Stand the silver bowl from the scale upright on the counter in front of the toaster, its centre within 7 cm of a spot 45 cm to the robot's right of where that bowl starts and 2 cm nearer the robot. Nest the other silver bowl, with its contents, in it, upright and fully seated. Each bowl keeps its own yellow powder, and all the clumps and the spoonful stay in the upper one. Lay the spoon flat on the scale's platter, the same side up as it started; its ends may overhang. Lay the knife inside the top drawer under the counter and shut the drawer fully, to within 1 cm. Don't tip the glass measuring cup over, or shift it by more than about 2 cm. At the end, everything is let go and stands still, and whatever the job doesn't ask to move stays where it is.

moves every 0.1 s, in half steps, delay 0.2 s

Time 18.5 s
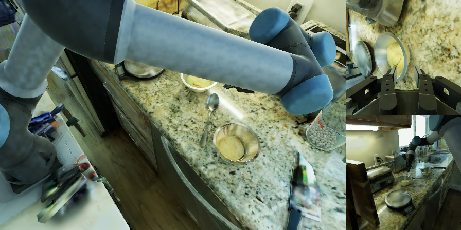C557 R543638378447576539561565455032

R496508510
R497506506
R499504506
R499502504
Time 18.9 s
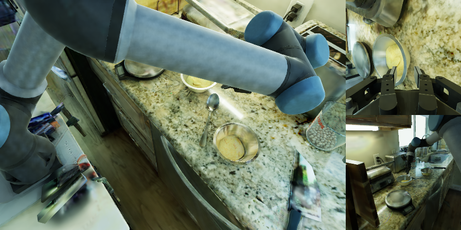C557 R542640379447576539561565455032

hold
hold
hold
hold
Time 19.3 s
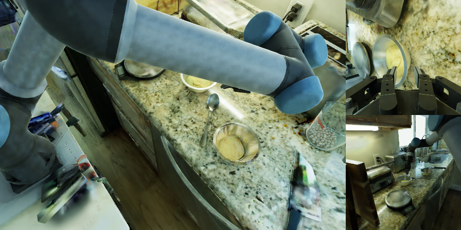C557 R542640380447576539561565455032

hold
R488516508
R477534516
R468544521
R465548524
R472534519
R481520513
R490508508500500500468
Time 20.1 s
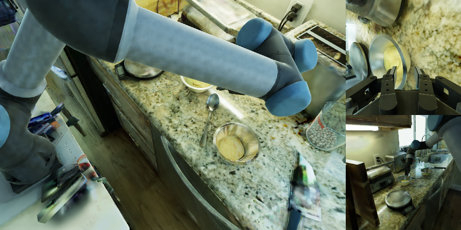C557 R538647382447575539561566455032

R495500503500500500468
R498496502500500500468
R500494500
R502494500500500500481
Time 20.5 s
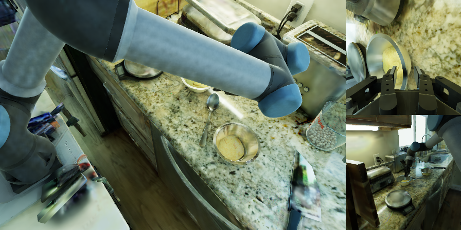C557 R537648383447575539561566455018

R502496498500500500492
R502496498500500500492
R502498498500500500492
R504498499
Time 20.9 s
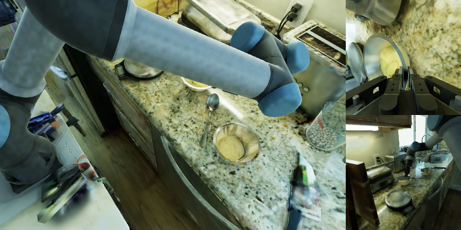C557 R537648383447575539561566455008

hold
hold
hold
R500480500
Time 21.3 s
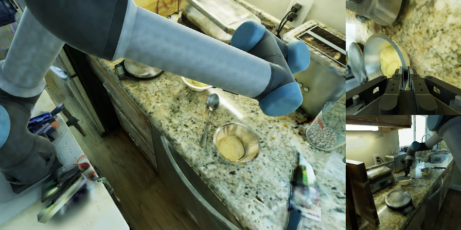C557 R537647383447575539561566455008

R498460500
R498424500
R498394500
R500388500
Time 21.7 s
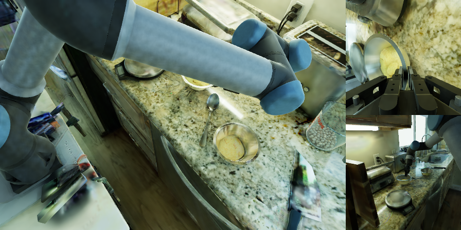C557 R537644383447575539561566455008

R500392500
R500420500
R498448500
R498470500
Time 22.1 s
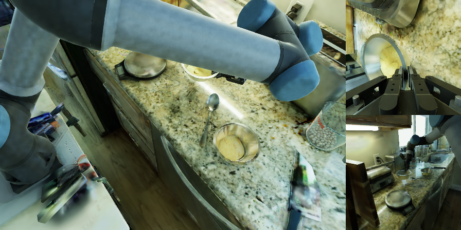C557 R537632383447575539561566455008

R498484500
R500492500
R500496500
hold
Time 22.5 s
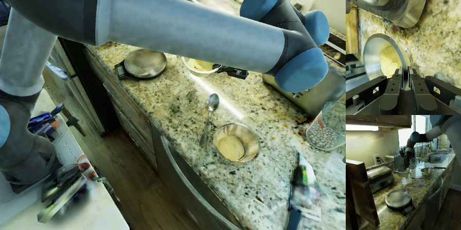C557 R537628383447575539561566455008

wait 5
R506502479
R513502460
R529504414
R542506375
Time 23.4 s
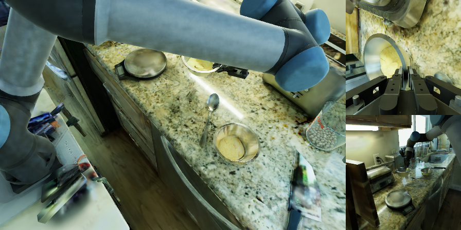C557 R538628381447575539561566455008

R552510343
R558512319
R562514308
R563516302
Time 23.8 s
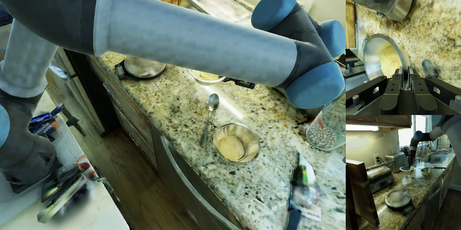C557 R543628367447576539561565455008

R566516300
R566516298
R563516302
R561516306
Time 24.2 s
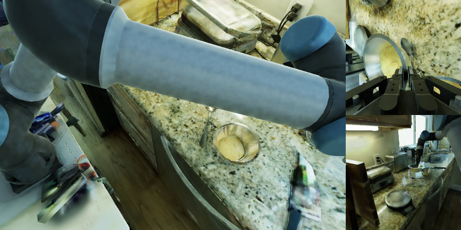C557 R552629341447576538561565455008

R551514336
R540514365
R526512409
R516512444
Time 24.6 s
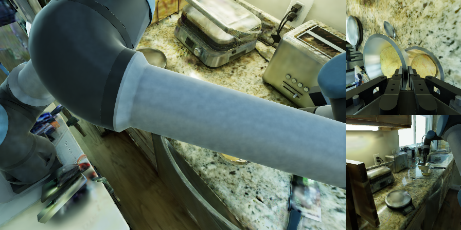C557 R558629322447576538561565455008

R508510469
R503510484
R501510492
R499510496
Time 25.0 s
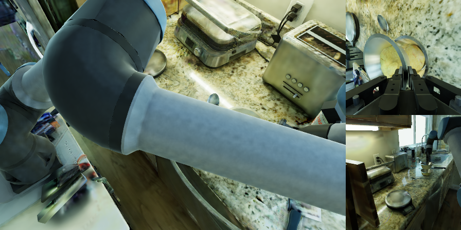C557 R560629316447576538561565455008

R498508498
R498506498
hold
hold
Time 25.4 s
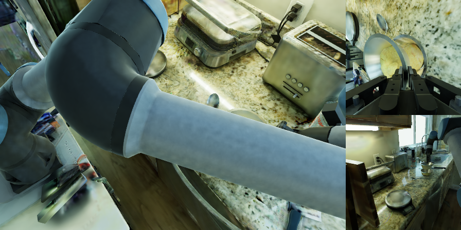C557 R560630315447575539561566455008

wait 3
R500514502
R500528502
R500542502
R500554502
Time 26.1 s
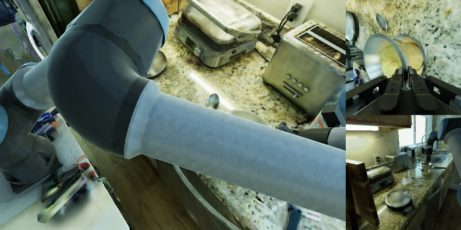C557 R560631315447575539561566455008

R500552502
R500550502
R498536502
R498524502
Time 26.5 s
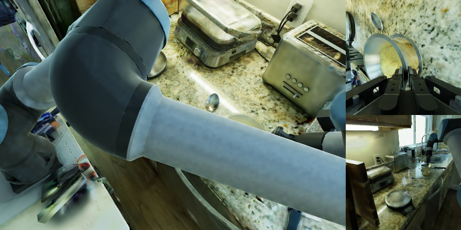C557 R560637315447576539561566455008

R498516502500500500526
R498510502500500500526
R498506502500500500526
R498504502500500500526
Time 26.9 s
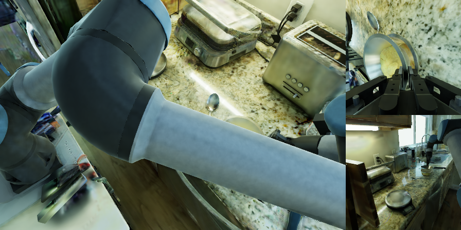C557 R560639315447576539561565455013

R500502502500500500517
hold
hold
hold
